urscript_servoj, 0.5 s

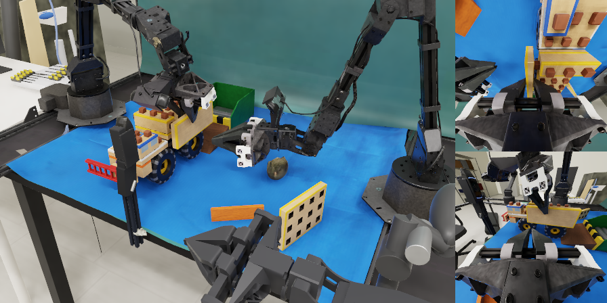R joints 16 15 57 1 -67 0, -115 -53 121, -26 96 -7, 96 26 0, 0. L joints -19 22 -9 15 84 68, -92 39 145, 27 1 -96, -1 100 1, 15. Camera -777 -448 546, 75 42 -51, 49 -87 0
servoj([0.2796, 0.2606, 0.9898, 0.0105, -1.1725, -0.0005]) # right
rq_move(255) # right
servoj([-0.3281, 0.3794, -0.1648, 0.2576, 1.4606, 1.1922]) # left
rq_move(191) # left

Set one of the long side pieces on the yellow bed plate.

servoj([-0.3313, 0.3595, -0.1371, 0.2566, 1.4532, 1.1874]) # left
rq_move(255) # left
